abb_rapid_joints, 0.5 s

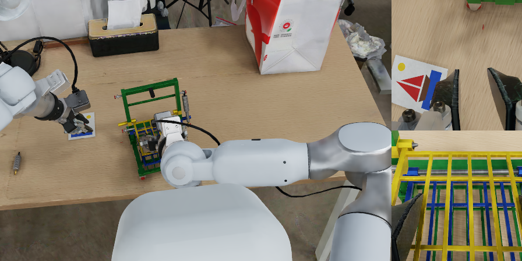R joints 24 63 -70 103 117 -4 68, 621 21 103, 79 13 -60, 16 -99 0, 71. L joints -60 -52 112 -74 -74 18 40, 652 208 120, 33 -37 -87, -91 -36 -19, 22. Camera -122 22 1037, 62 -8 -78, -13 -99 0
T_ROB_R: MoveAbsJ [24.2,63.3,-69.7,102.8,116.5,-4.0,67.9], vmax, fine, tool0;
T_ROB_R: g_MoveTo 70.8;
T_ROB_L: MoveAbsJ [-59.9,-52.0,112.1,-74.1,-73.8,17.8,40.5], vmax, fine, tool0;
T_ROB_L: g_MoveTo 21.8;

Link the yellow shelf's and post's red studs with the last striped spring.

T_ROB_R: MoveAbsJ [24.2,63.2,-69.7,102.8,116.5,-4.0,68.0], vmax, fine, tool0;
T_ROB_R: g_MoveTo 30.4;
T_ROB_L: MoveAbsJ [-62.3,-45.5,112.7,-81.2,-83.4,31.8,26.0], vmax, fine, tool0;
T_ROB_L: g_MoveTo 24.6;
